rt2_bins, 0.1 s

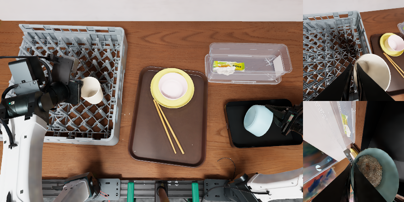R 275 -382 120, 66 61 -43, -57 4 -82, 6. L 327 272 215, 60 -21 -77, -24 -97 7, 9. Camera 63 34 791, 34 1 -94, 0 -100 -1

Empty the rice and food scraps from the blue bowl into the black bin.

0 127 124 127 137 128 125 255 128 128 128 128 128 128 255
